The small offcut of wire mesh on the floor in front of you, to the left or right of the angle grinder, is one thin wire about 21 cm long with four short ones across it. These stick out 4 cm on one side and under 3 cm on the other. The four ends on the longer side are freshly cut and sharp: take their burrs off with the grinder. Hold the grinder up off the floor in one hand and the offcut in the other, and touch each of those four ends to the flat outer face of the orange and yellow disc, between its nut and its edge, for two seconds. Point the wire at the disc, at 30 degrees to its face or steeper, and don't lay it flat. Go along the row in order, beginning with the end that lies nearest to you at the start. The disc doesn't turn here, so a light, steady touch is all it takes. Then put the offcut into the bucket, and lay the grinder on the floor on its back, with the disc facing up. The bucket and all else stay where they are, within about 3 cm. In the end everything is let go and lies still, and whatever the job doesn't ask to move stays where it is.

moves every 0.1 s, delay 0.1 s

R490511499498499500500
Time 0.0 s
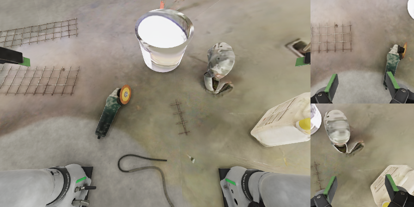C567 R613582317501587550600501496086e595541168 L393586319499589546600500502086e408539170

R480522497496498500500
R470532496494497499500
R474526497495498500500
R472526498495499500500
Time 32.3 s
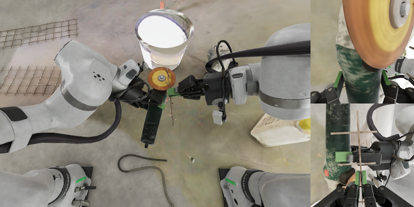C567 R511604304409542504458409497002e591520198 L503629300566574487573433486067e413514222

hold
hold
hold
hold
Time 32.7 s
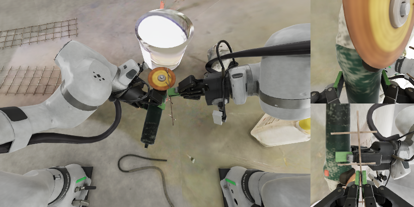C567 R511604304409542504458409497002e591520198 L503629300566574487573433486067e413514222

hold
hold
hold
hold
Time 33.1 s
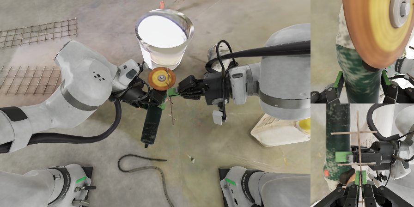C567 R511604304409542504458409497002e590519198 L503629300566574487573433485067e413514222

R500491505
R500483510
R500484521
R500486530
R500491533
R499495532 L500502499
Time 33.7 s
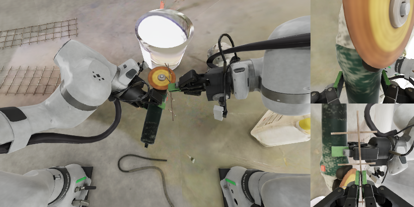C567 R512601308409541505459409497002e590519199 L503628300566574488573433485067e413514222

R498498525 L500502499
R498501522 L500502499
R498503519 L500502499
R499504517
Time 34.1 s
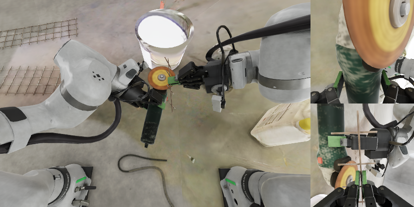C567 R511601314409541505459409500002e589517207 L502628300566574488573433485067e413514222

R499504516501497499498
R500502513501497499498
R500502511502497499498
R500501509502497499498
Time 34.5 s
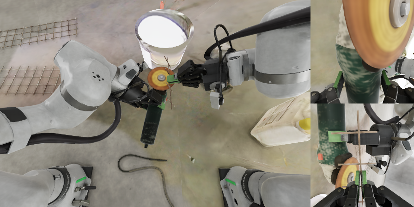C567 R511602316409541505459409501002e589515211 L502629300566575488573433485067e413514222

R500502507502497499498
R500502507502497499498
R500502506502498499498
R500502506503498499498
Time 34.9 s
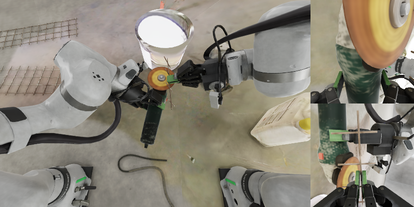C567 R511603316409541504459409501002e589515212 L502629300565575488573433485067e413514222

R500502506503498499498
R500502506502498500498
R500502506502498500498
R500501506502498500498 L501498501
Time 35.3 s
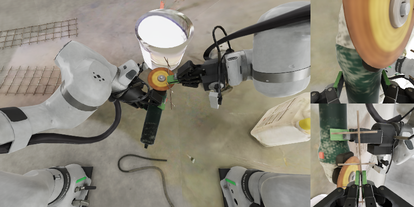C567 R511604317409541504458409500002e589515213 L502629299565575487573433486067e413514222

R500500506502498500498 L501498501
R500500506 L501497501
R500500506 L501497501
R500500505 L501498501
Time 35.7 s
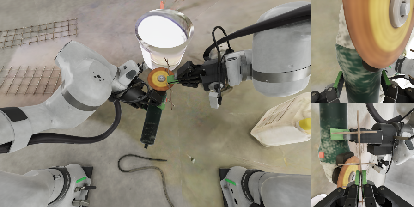C567 R511604317409541504459409499002e589515214 L502629300566574487573433486067e413514222

R500500504 L501498500
L501498499
hold
hold
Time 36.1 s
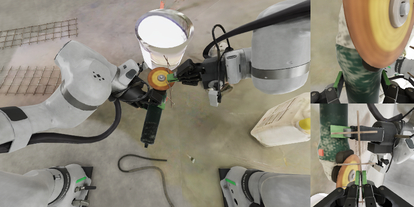C567 R511604319409541504459409498002e589515215 L502629300566574487573433486067e413514222

R500500498
R500500498
R500500498
R500500498
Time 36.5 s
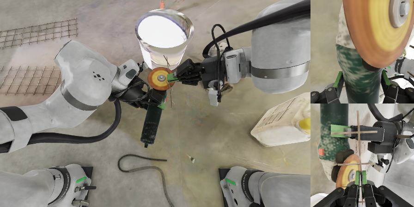C567 R511604319409542504458409498002e589514216 L502629300566574487573433486067e413514222

R500500498
R500500498
R500500498
R500500498
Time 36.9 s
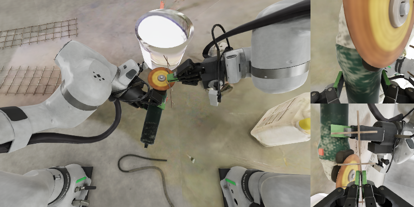C567 R511604319409542504458409498002e589514216 L502629300565574487573433486067e413514222

R500500498
R500500498
R500500498
R500500498
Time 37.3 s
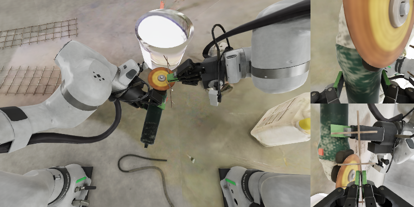C567 R511604319409541504459409498002e589514216 L502629300565574487573433486067e413514222

R500500498
R500501498
R500501498
R500501498
